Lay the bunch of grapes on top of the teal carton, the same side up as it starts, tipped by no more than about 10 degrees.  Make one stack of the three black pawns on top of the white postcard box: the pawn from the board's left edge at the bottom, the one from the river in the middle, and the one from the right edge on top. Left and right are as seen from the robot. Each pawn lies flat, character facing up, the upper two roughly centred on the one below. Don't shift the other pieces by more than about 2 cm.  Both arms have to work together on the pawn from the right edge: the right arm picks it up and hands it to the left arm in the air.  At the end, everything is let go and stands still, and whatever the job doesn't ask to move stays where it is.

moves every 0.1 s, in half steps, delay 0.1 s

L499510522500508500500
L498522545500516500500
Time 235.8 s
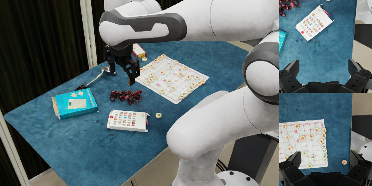C540 R578664546499600498568499426085e660579461 L486662459498600502571502430085e570579374

L496540582500536500500
L494558613498552499500
L491572634495568497500
L489578646493576496500
L486580647493582496500
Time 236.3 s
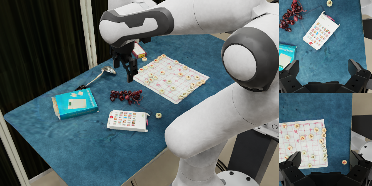C540 R578664546499600498568499426085e660579461 L487669475497600503546504411085e559575382

L485578644493584496500
L483576641495584497500
L483572636495584497500
L483580632496584498500
L485586628496586498500
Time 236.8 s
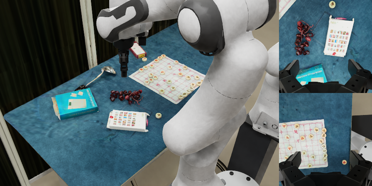C540 R578664546499600498568499426085e660579461 L486680497499600502500502400085e544572401

L486608618496586498500
L488626610496586498500
L489640583496578498500
L490648561496570498500
L491628538496554498500
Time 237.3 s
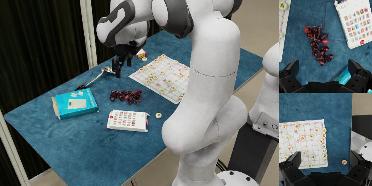C540 R578664546499600498568499426085e660579461 L485699514500600501451501413085e533576422

L491606525498542499500
L490564518500526500500
L491532513500516500500
L491512509502510501500
L491502509502508501500
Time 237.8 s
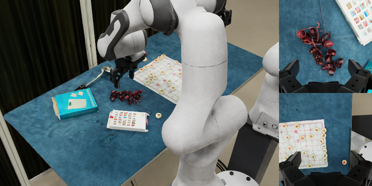C540 R578664546499600498568499426085e660579461 L485714517501600499435500424085e527581433

L493504505
L495504504
L496506503
L496506503
L497506501
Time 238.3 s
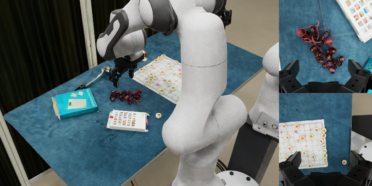C540 R578664546499600498568499426085e660579461 L484714518501600500433501426085e527581433

L497506501
L499504502
hold
hold
hold
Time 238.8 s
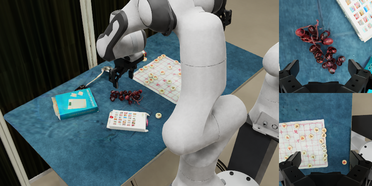C540 R578664546499600498568499426085e660579461 L484715518501600500432500426085e526582434

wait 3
L505526496500502500500
L510550494500504500500
L510552494
L511560492498504499500
L508556493
L506550494
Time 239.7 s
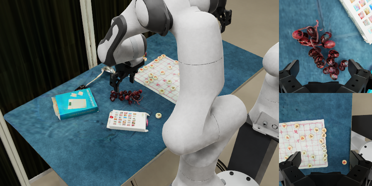C540 R578664546499600498568499426085e660579461 L485723518501600499431500428085e524585438

L505542496500504500500
L504534497
L504526497
L501522498
L501520498
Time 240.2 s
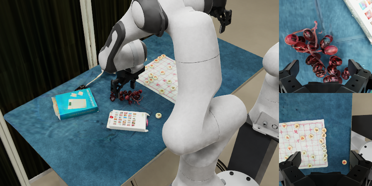C540 R578664546499600498568499426085e660579461 L486729517501600499430500428085e522587441

L501520498
L501522498
L500518500
L498512499
L498506499
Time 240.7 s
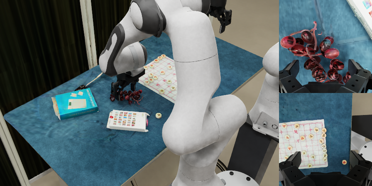C540 R578664546499600498568499426085e660579461 L486733517501600499430500429085e521589443

hold
hold
L497500501502500501460
L497502501502500501460
L498502499500500500460
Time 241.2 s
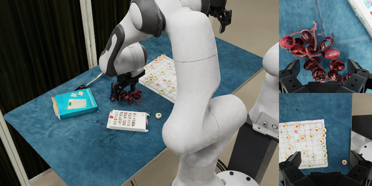C540 R578664546499600498568499426085e660579461 L486733517501600500430500429077e521589443

L499502497500500500460
L499502497500500500460
L499502497500500500460
L499478497500500500460
L499452497500500500460
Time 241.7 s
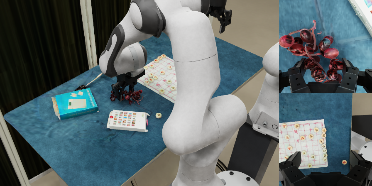C540 R578664546499600498568499426085e660579461 L486733517501600500430501429059e521589443

L489412494
L482374490500498500490
L442378477498484499490
L407398466498474499490
L376436456497460496490
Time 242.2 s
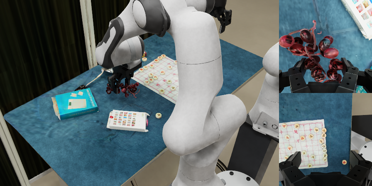C540 R578664546499600498568499426085e660579461 L480721518499600501432500427059e522585438

L362468452497452496490
L362488457497446494490
L365498468498442495490
L376502481499446493490
L383502489499450493490
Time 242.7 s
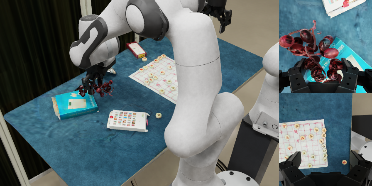C540 R578664546499600498568499426085e660579461 L452715507497600501453499412059e516585434

L399510493499458493490
L411516497499464493490
L441532504499474493490
L466544509499482493490
L488542514499488493490
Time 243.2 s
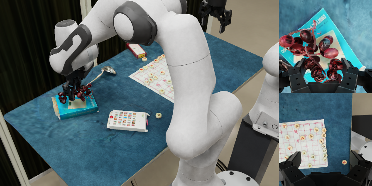C540 R578664546499600498568499426085e660579461 L432719503498600500471499404059e508591437

L501536519501490494490
L505518521502492496490
L505502521504492497490
L505496521504492497490
L505496521504492497490
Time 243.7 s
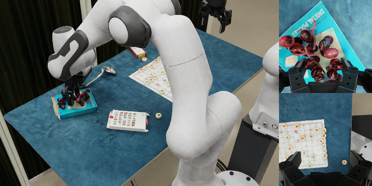C540 R578664546499600498568499426085e660579461 L431725502500600498472498404059e505595440

L506496519504492497490
L506496519504492497490
L507498517504492497490
L507498513
L507500508
L505500503
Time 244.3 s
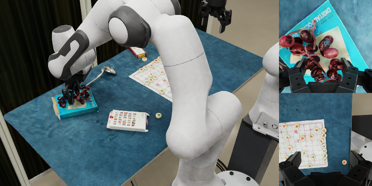C540 R578664546499600498568499426085e660579461 L431724505500600500475500403059e505596440

hold
L502500496
L502498496
L502498496
L502498496
L502498496
L502498496
L502498496
L502498496
L502498496498502499527
L502498496498502499527
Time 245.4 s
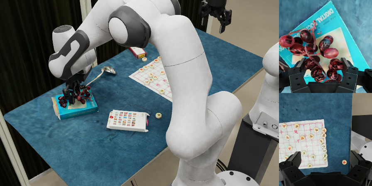C540 R578664546499600498568499426085e660579461 L432725505501600500476501403059e505596441

L499498497500502500527
L498496499499502502519
L498472499499502502511
L498446499
L522412505
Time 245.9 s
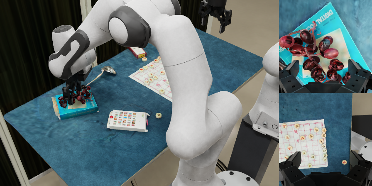C540 R578664546499600498568499426085e660579461 L432724505501600500476500403085e506594440

L548386508
L600404518499486502500
L644434524498472504500
L679472522498458504463
L692498520496450503463
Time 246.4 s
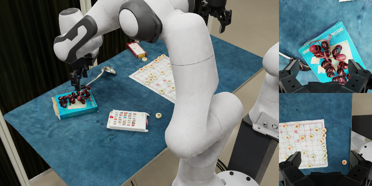C540 R578664546499600498568499426085e660579461 L444709511502600501483501401083e513588436

L688512518497444505467
L679516518499438506476
L672518518501434507485
L668518521502432508495
L667516523502432508500
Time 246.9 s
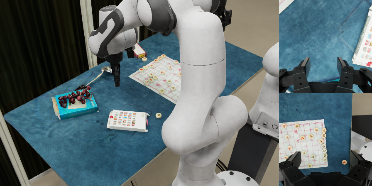C540 R578664546499600498568499426085e660579461 L480712519504600499520498402048e526582435

L667516524502432508500
L666516526502436508500
L663518527502438508500
L644528524502448508500
L625540522503456506500
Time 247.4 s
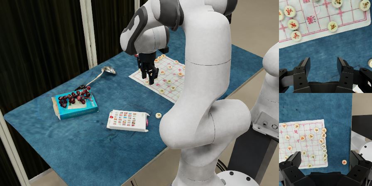C540 R578664546499600498568499426085e660579461 L514716526503600498557497418048e535581437

L576556514505470507500
L534568509503480506500
L503558504503488506500
L487540502504494505500
L485522506504496505500
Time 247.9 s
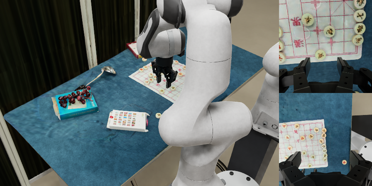C540 R578664546499600498568499426085e660579461 L529724527502600498569497428048e539583441

L485510506504498505500
L485504506504498505500
L487504507504498505500
L488504505504500505500
L493506501
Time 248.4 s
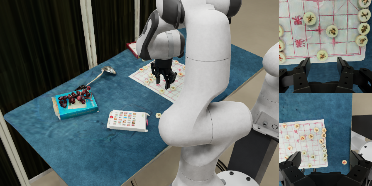C540 R578664546499600498568499426085e660579461 L528725528501600499570499429048e539584443

L496506498
L500506496
L500502496
L501500498
hold
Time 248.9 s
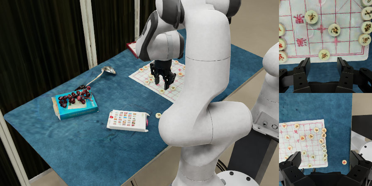C540 R578664546499600498568499426085e660579461 L527726528500600500570500429048e539585443

hold
L502510501
L502520501
L504528502
L504532502
L504526502
L505524503
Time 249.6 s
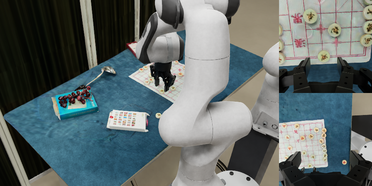C540 R578664546499600498568499426085e660579461 L527729528500600500570500429048e538586445

L504520505
L503520506
L503520506
L503516506
L502510508
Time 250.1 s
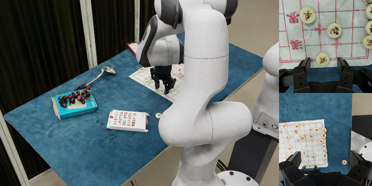C540 R578664546499600498568499426085e660579461 L527732528500600500570500429048e538587447

L502506508
L502502508
L501502510
L500502509
L501502507
L499502506
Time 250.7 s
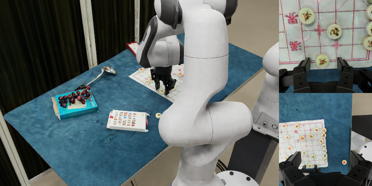C540 R578664546499600498568499426085e660579461 L528733528500600500570500429048e538588448

L500502504
hold
hold
hold
hold
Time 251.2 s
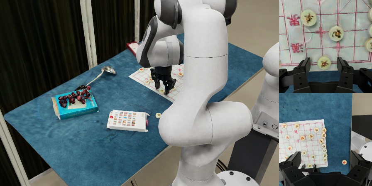C540 R578664546499600498568499426085e660579461 L528734529500600501570500429048e538588448

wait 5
L499498497498500499460
L499498497498500499460
L499498497500500500460
L501498498500500500465
L501498498500500500474
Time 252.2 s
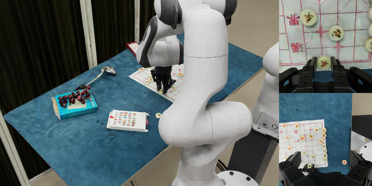C540 R578664546499600498568499426085e660579461 L528734529500600500570500429024e538588448

L501498498500500500478
L501474498500500500478
L501450498500500500478
L485418481
L471390461
L437406418
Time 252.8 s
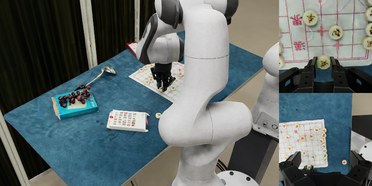C540 R578664546499600498568499426085e660579461 L527729529500600499570500429022e538586445

L412432377
L392464346
L388484332
L396492339
L405492353505504498490
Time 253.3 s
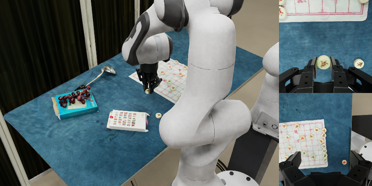C540 R578664546499600498568499426085e660579461 L509719509500600497572498430022e536578429

L418492371507506499490
L424492384509506500490
L439506403509506500490
L448522419508506502490
L469538444506506501490
